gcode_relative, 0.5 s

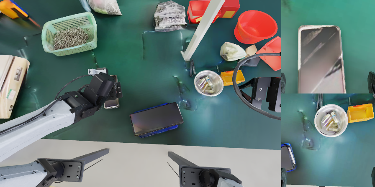R 278 -346 309, 47 3 -88, 4 -100 -1, 98. L 362 122 68, 61 0 -79, 12 -99 9, 97. Camera 152 -50 619, 32 4 -95, 4 -100 -2

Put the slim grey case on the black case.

T2 G91 G1 X-1.1 Y-1.6 Z0.0 A0.1 B0.2 C0.2 S98.2
